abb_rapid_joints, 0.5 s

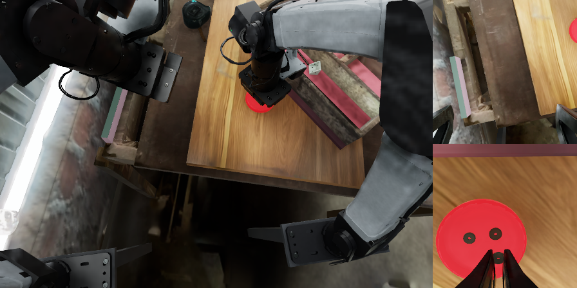R joints 20 116 73 -49 10 79, 334 -184 54, 1 -19 -98, -86 -50 8, 10. L joints -36 88 77 -53 -5 -8, 307 64 240, 40 -19 -89, -45 -89 -2, 91. Camera 54 2 598, 31 -10 -95, -13 -99 6
T_ROB_R: MoveAbsJ [19.6,116.2,72.7,-49.4,10.4,79.0], vmax, fine, tool0;
T_ROB_R: g_MoveTo 10.2;
T_ROB_L: MoveAbsJ [-36.0,88.1,76.8,-52.5,-4.9,-7.8], vmax, fine, tool0;
T_ROB_L: g_MoveTo 90.7;

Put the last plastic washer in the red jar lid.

T_ROB_R: MoveAbsJ [20.3,116.3,71.8,-44.9,9.5,79.7], vmax, fine, tool0;
T_ROB_R: g_MoveTo 4.0;
